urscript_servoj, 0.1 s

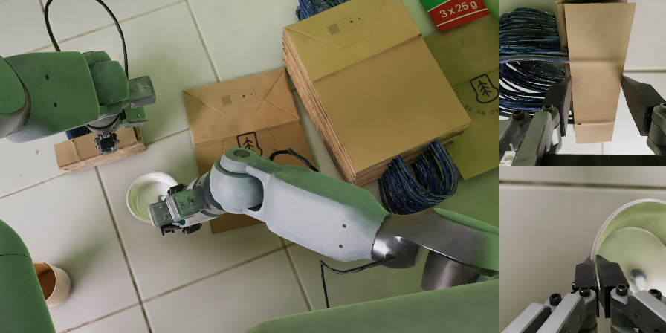R joints -38 86 -36 59 -20 -15 -41, 343 191 32, 2 54 -84, 96 21 16, 4. L joints -23 -74 127 -65 -71 27 19, 507 276 100, 7 19 -98, -98 -16 -10, 43. Camera 109 51 1201, 26 -4 -96, -16 -99 0
servoj([-0.6628, 1.5023, -0.6238, 1.0324, -0.3558, -0.2617, -0.7094]) # right
rq_move(244) # right
servoj([-0.4068, -1.2978, 2.2244, -1.1402, -1.2412, 0.4735, 0.3343]) # left
rq_move(146) # left

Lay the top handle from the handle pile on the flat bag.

servoj([-0.6626, 1.4974, -0.6235, 1.0475, -0.3550, -0.2713, -0.7143]) # right
rq_move(255) # right
servoj([-0.4158, -1.2965, 2.2238, -1.1509, -1.2422, 0.4777, 0.3337]) # left
rq_move(168) # left
